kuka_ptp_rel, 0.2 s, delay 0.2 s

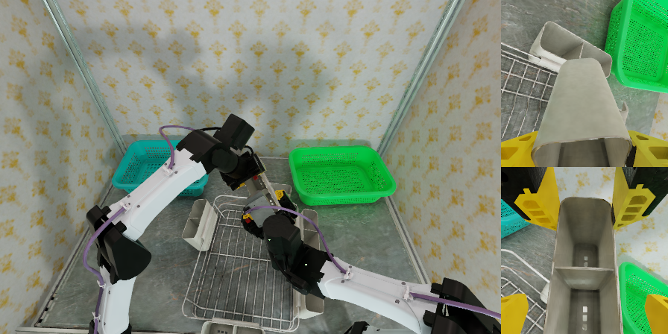R joints 53 73 41 19 40 -21, 310 -66 248, 96 22 -18, 28 -83 49, 81. L joints -36 119 131 -67 2 -62, 387 -27 269, 42 -39 -82, 25 -81 52, 51. Camera -100 -41 810, 70 2 -72, 3 -100 0

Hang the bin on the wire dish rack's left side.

R: PTP_REL {A1 -0.06, A2 -6.21, A3 -1.54, A4 -6.33, A5 -0.75, A6 2.93}
R: GRIP(82.6)
L: PTP_REL {A1 1.01, A2 -3.55, A3 -2.67, A4 -3.15, A5 0.25, A6 2.81}
L: GRIP(10.7)
